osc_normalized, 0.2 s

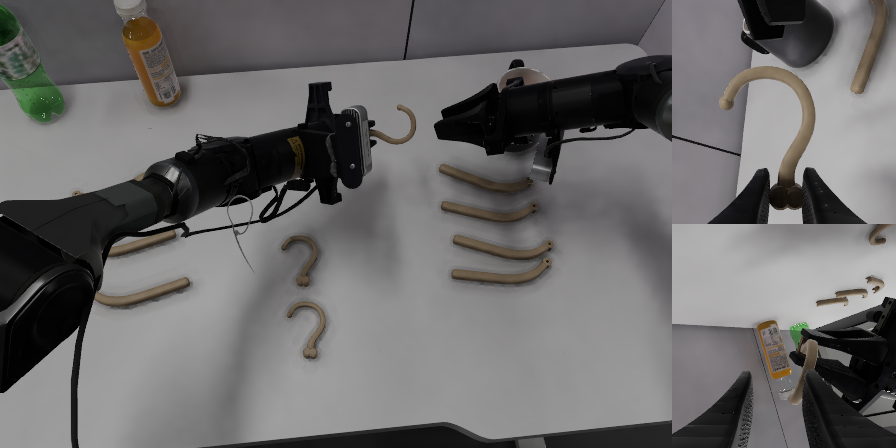R 459 -192 137, 27 83 -49, -85 45 29, 26. L 468 -87 114, 53 -72 -46, -68 -4 -73, 17. Camera 6 -18 714, 49 -4 -87, -7 -100 0

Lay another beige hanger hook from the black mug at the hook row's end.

[0.123, -0.277, 0.017, -0.531, -0.203, 0.230, 0.48, -0.076, 0.127, -0.089, -0.056, 0.357, 0.436, 1.00]
